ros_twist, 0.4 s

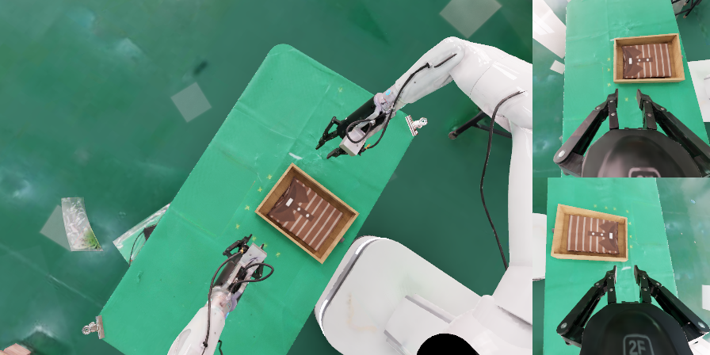R 403 -310 189, 24 57 -79, 97 -6 25, 38. L 426 30 187, 3 -58 -81, -99 8 -9, 39. Camera 443 -52 1244, 6 -9 -99, -83 -55 0

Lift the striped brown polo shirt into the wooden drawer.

right_twist: {linear: {x: 0.001, y: -0.002, z: 0.002}, angular: {x: 0.00, y: 0.00, z: -0.01}}
right_gripper: {position: 0.040}
left_twist: {linear: {x: 0.004, y: 0.004, z: 0.003}, angular: {x: 0.01, y: -0.01, z: 0.00}}
left_gripper: {position: 0.040}
